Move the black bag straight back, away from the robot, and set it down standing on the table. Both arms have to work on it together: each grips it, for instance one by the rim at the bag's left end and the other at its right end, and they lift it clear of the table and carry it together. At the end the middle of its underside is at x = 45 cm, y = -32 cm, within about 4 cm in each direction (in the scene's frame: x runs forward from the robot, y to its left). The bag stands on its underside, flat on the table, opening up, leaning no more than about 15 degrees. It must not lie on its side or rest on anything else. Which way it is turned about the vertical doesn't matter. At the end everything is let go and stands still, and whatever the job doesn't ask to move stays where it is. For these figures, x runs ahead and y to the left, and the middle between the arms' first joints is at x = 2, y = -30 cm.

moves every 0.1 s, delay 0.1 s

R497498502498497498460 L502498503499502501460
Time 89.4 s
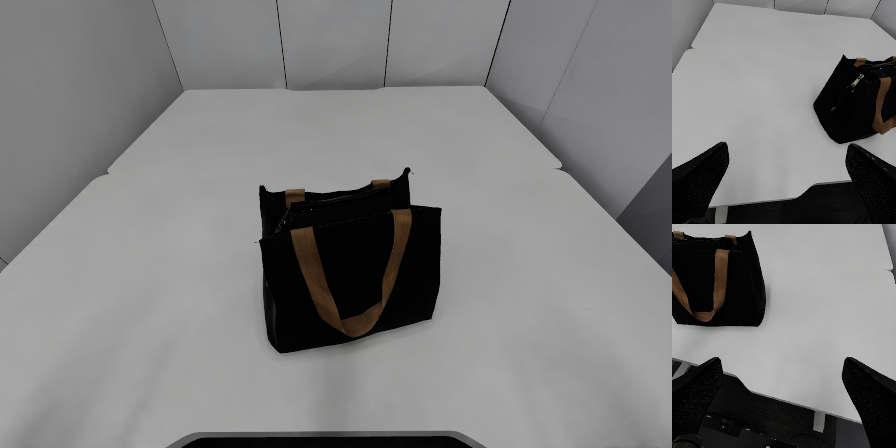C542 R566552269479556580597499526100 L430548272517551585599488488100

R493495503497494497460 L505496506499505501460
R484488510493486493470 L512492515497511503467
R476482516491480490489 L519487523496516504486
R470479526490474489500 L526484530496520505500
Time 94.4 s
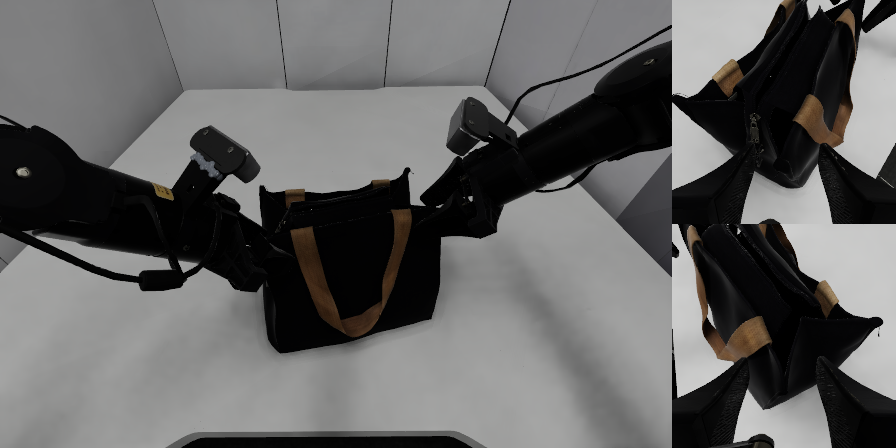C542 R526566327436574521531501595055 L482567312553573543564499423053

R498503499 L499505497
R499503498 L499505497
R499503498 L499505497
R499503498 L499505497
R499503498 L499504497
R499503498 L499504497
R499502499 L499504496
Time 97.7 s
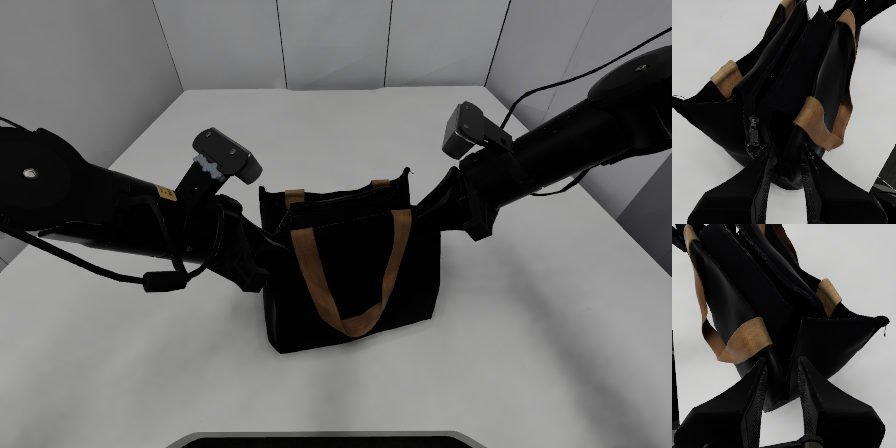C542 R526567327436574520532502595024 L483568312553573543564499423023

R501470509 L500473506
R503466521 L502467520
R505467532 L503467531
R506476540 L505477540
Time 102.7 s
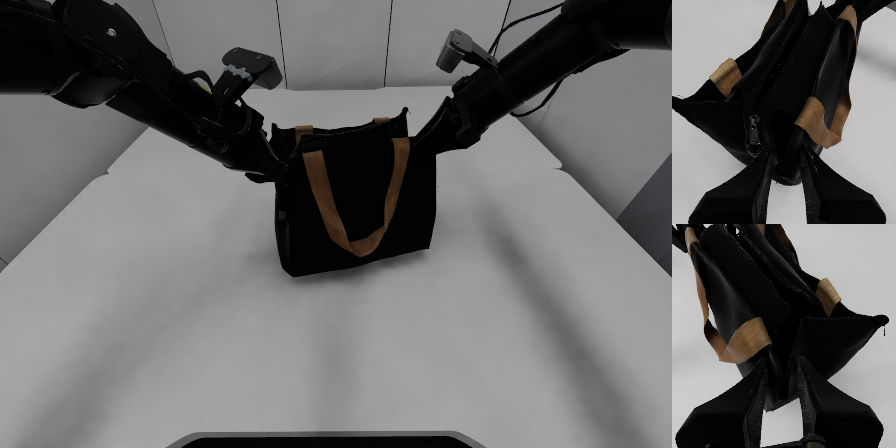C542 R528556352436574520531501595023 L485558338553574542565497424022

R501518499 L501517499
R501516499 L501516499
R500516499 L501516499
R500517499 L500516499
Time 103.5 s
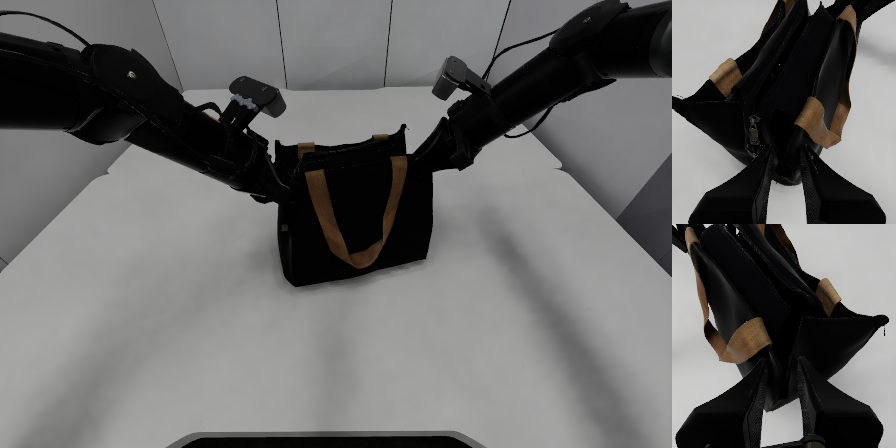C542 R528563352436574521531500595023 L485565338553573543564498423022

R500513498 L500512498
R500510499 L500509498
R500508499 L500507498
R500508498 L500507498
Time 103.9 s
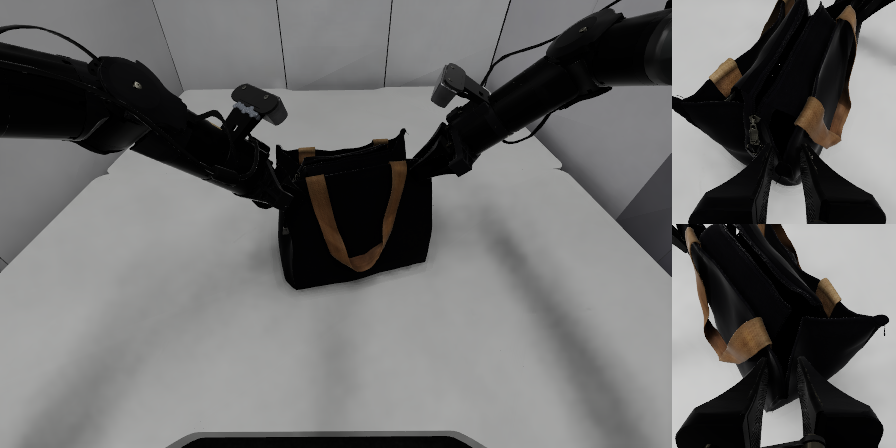C542 R528565352436574521531500595023 L485567338553573543564498423022

R500507499 L500506498
R500507499 L500505498
R500507498 L499505498
R501507499 L499505498
R501507499 L499505498
R500507498 L499505498
R500507498 L500505498
R500507498 L500505498
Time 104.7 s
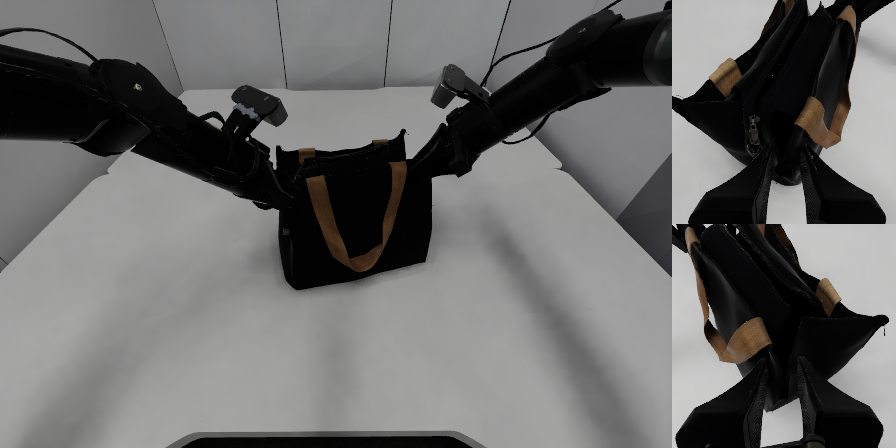C542 R528565352436574521531500595023 L485567338553573543564498423022

R500507499 L499504498
R500506499 L499504498
R500506499 L500504498
R500506499 L500504498
R500506499 L499504498
R500506499 L499504499
R501506499 L500504499
R501506499 L500503498
R500506499 L500503498
R500505498 L500503498
R500505498 L500503499
R500505498 L500503499
R500505499 L500503499
R501505499 L500503499
R501504499 L499503499
R500504499 L500502499
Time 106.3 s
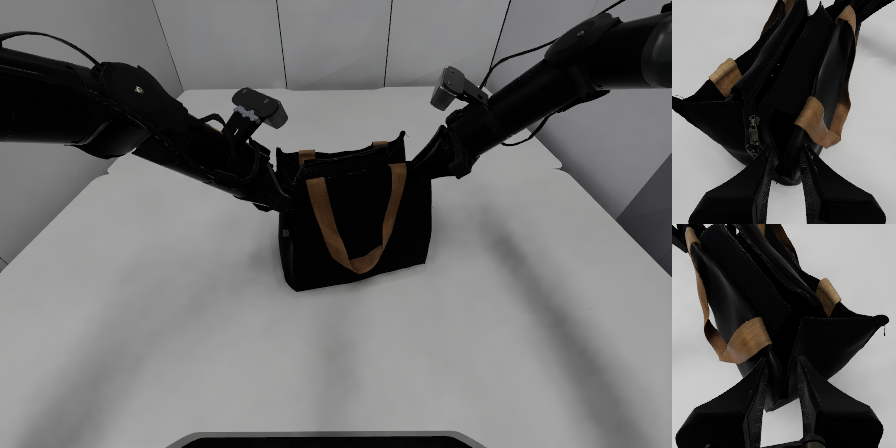C542 R528566352436574520531500595023 L485568338553573543564498423022

R500504499 L500502499
R501504499 L500502499
R501503499 L500502499
R500503499 L500502499
R500504499 L499502499
R500504499
R501503499 L500502499
R501503499
R501504499
R500504499499500500536 L500501499500500501535
R500503499499500500536 L500501499500500501535
R500504499498501500527 L499501499499499500526
R500503499497502501507 L497499503498496498507
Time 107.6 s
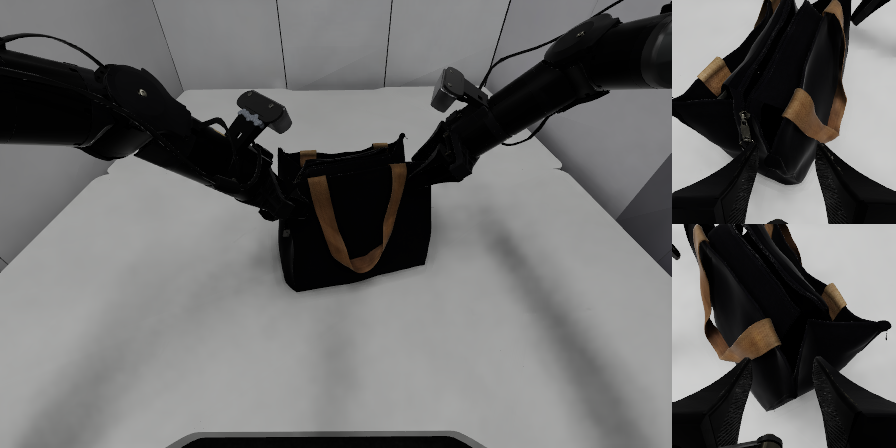C542 R528566352436574520529499596053 L486568336553574541561501421051

R500503499497503501500 L497498504498495498500
R500503499497503501500 L497498504498494497500
R500504499496503501500 L497498505499494497500
R506497497496504501500 L493491501499494497500
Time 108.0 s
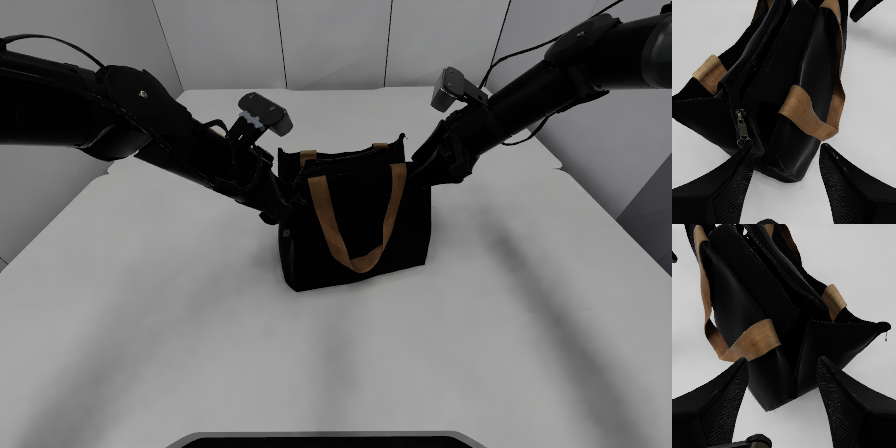C542 R528566352435574520528498596057 L486569336553575540560501420054

R512491495496505501500 L488483498499494497500
R523478492497508501500 L479469491499494497500
R532467487496509501500 L472458485499494496500
R536464485496510500500 L468454483499493496500
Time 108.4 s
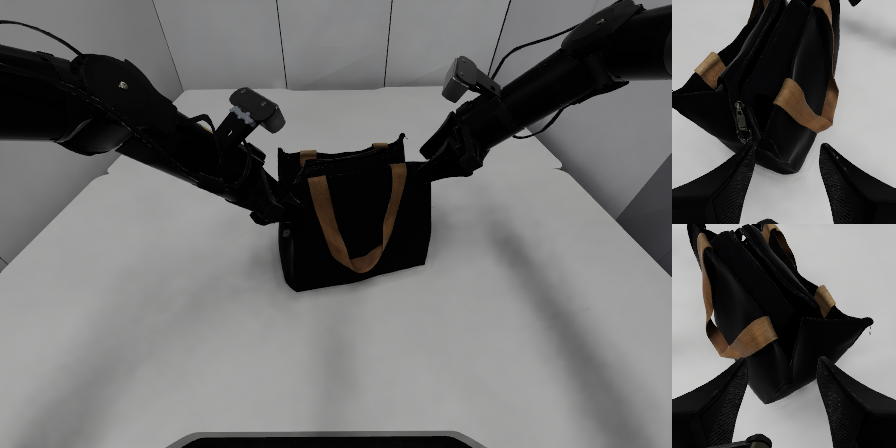C542 R532561352435573523531497595057 L483565332553575539559501419054

R536465485495510500500 L468455483499493496500
R524478489495508500500 L477469490499493497500
R513490494495505500500 L486482497499494497500
R505498497496503500500 L492490503499493497500
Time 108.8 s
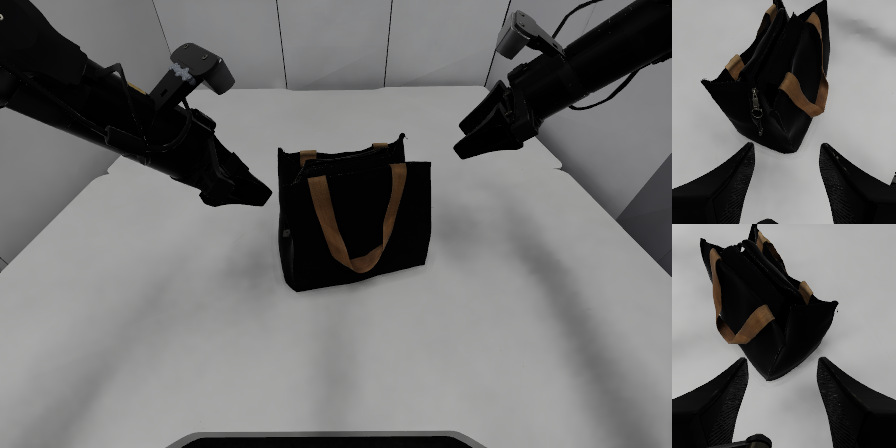C542 R542550349437573527538498593057 L475554327553575540559501419054

R503501498496503500500 L494491504499493496500
R503501498496503500500 L495490505499493496500
R503501498497503500500 L495490505500494496500
R503501498497503500500 L496490505500493496500
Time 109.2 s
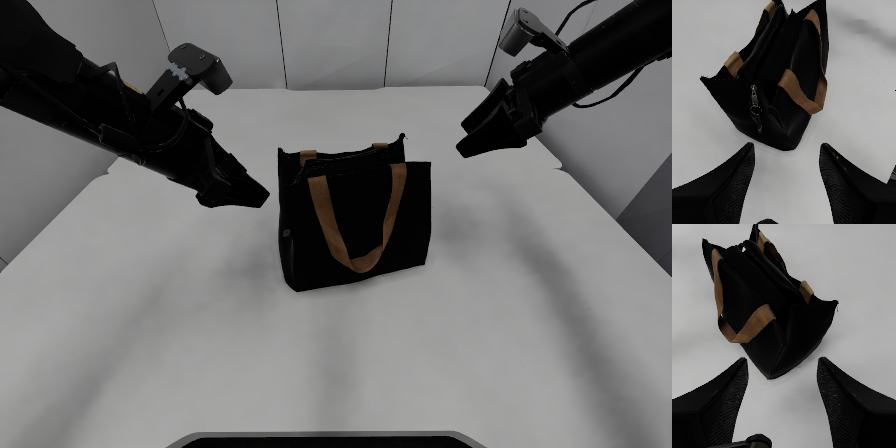C542 R542550348437573527538498593057 L475554326553576539559501419054

R503501499497503500500 L496490505500493496500
R503501499496504500500 L496490505500493496500
R503501499496504500500 L495490506500493496500
R503501499497503500500 L495490506500493496500
R503501499497503501500 L495490506500493496500
R502500499497503501500 L496490505500493496500
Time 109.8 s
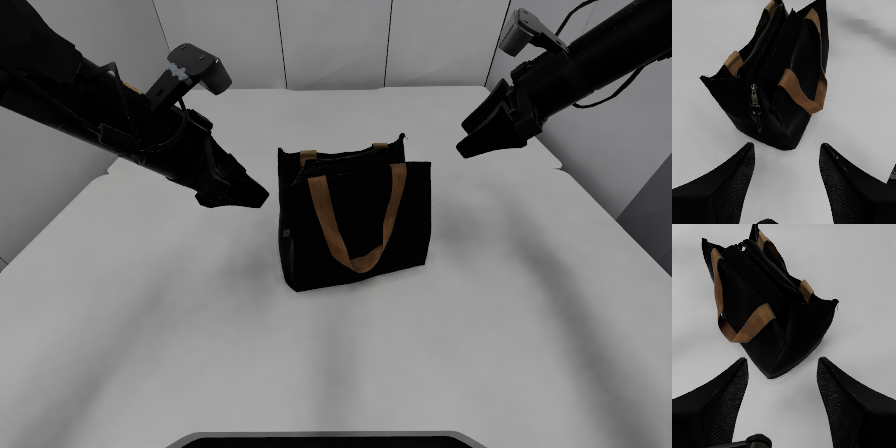C542 R542550348437573527538498593057 L475554326553576539559500419054

R502501499497503501500 L496490505500494496500
R502501499497503501500 L497491505500495497500
R502501499497503501500 L497492505500495497500
R502501498497503501500 L498492505500495497500
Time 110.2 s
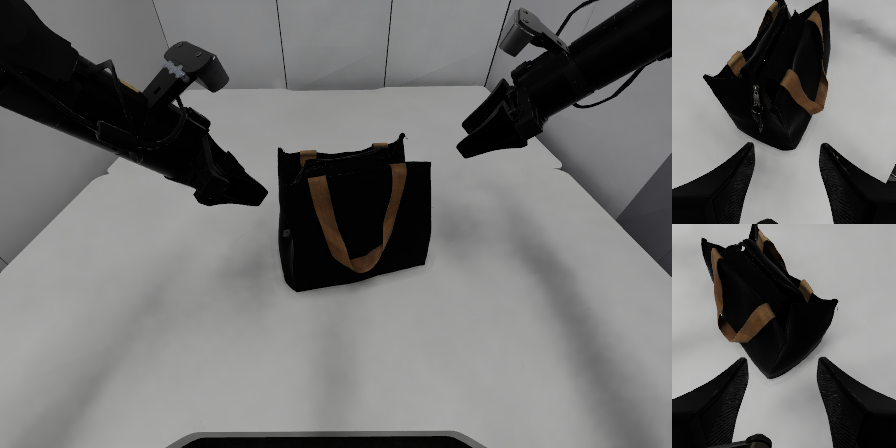C542 R542550348437573527538498592057 L474554326553575539560500420054

R502501499497503501500 L498492505501495497500
R502501499497503500500 L498492505501496497500
R501500498497503500500 L497492505501496497500
R501500498497503501500 L497492505501496497500
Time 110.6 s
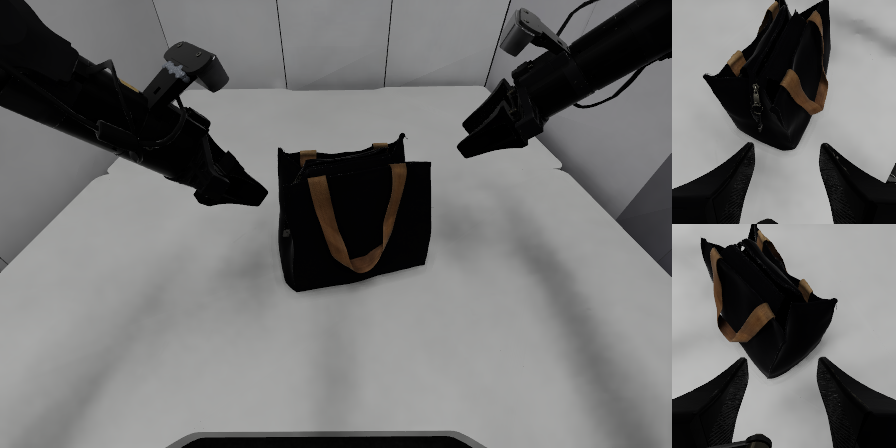C542 R542550348438573527538499592057 L474554326553575539561499420054

R501501498497502500500 L498492505500495497500
R501501498498502500500 L498492504500495497500
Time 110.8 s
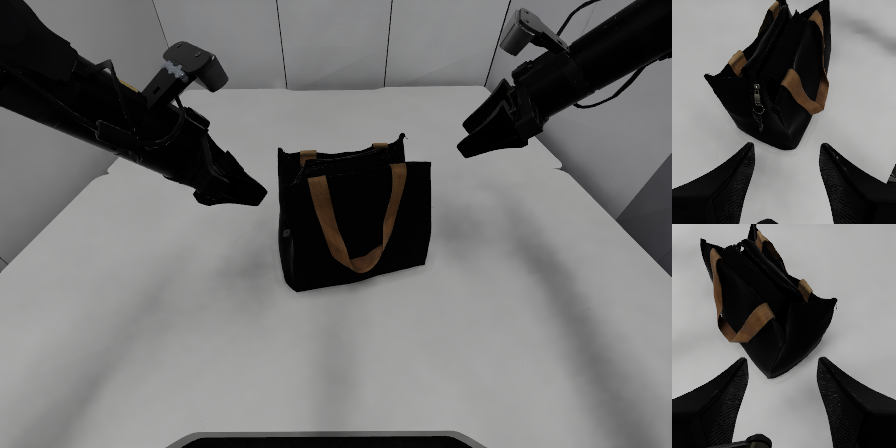C542 R542550348438573527539499592057 L474554326553575539561500420054

done
